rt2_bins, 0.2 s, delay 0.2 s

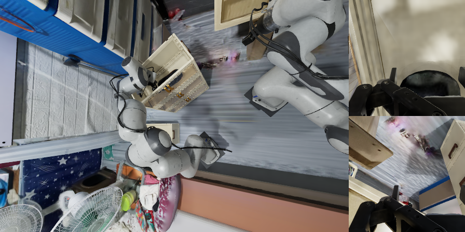R 242 -357 683, 46 -1 -89, -1 100 -1, 88. L 538 194 530, -12 11 -99, 95 -29 -15, 86. Camera 5 21 1372, 30 25 -92, -63 -67 -39

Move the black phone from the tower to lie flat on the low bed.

0 128 128 128 128 128 128 0 128 127 123 128 127 128 5
